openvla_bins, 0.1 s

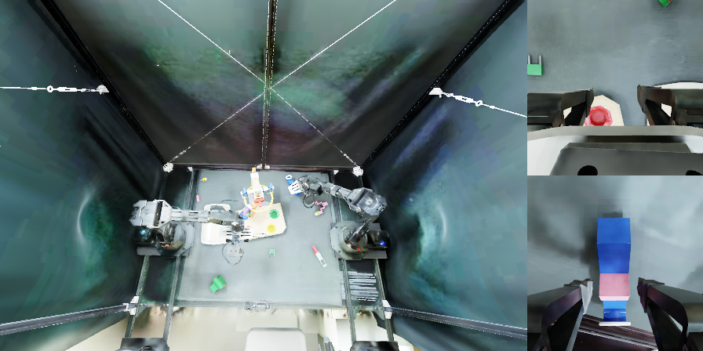R 187 66 1304, -15 20 97, -89 40 -22, 39. L -117 310 1043, -3 66 75, -100 -3 -2, 45. Camera 1240, 2 -44 -90

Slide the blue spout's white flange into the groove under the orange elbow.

128 128 130 128 128 128 166 128 128 128 128 128 128 189
